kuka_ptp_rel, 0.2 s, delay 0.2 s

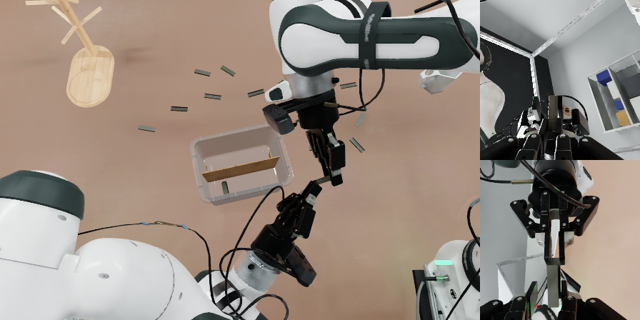R joints 11 12 42 -111 19 76 -54, 152 -157 302, -72 -28 -63, 61 17 -77, 31. L joints -100 35 0 -126 125 75 -39, 131 -119 284, 71 -56 42, 62 22 -76, 13. Camera -93 20 1037, 36 1 -93, -1 -100 -1

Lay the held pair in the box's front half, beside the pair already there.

R: PTP_REL {A1 -0.38, A2 0.23, A3 0.45, A4 0.12, A5 -0.02, A6 0.02, A7 0.35}
R: GRIP(0.0)
L: GRIP(0.2)
